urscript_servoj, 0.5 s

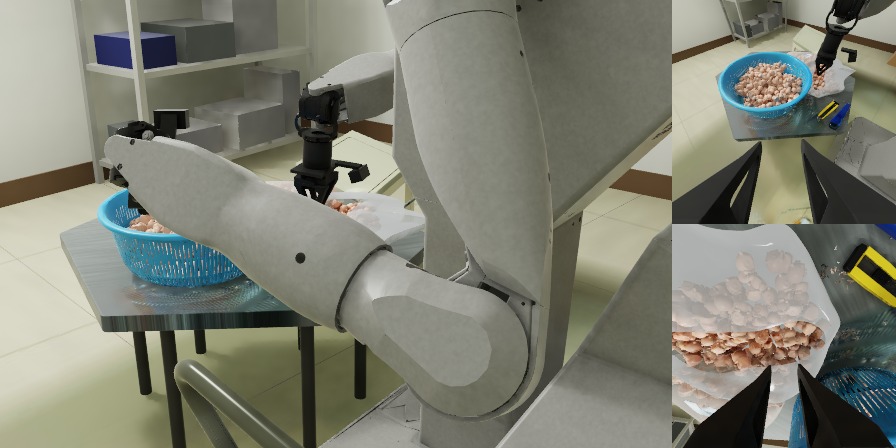R joints -58 -45 91 105 48 40 66, 474 -106 89, 6 0 -100, -31 95 -2, 31. L joints -32 20 26 -130 0 30 68, 358 290 240, 55 -65 -53, -76 -65 0, 46. Camera -439 855 571, 62 -69 -36, -75 -66 -1
servoj([-1.0152, -0.7904, 1.5876, 1.8276, 0.8353, 0.7036, 1.1543]) # right
rq_move(166) # right
servoj([-0.5499, 0.3543, 0.4537, -2.2687, 0.0049, 0.5283, 1.1807]) # left
rq_move(124) # left

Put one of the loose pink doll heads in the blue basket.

servoj([-1.0054, -0.7800, 1.5836, 1.8157, 0.8682, 0.6990, 1.1185]) # right
rq_move(167) # right
rq_move(121) # left
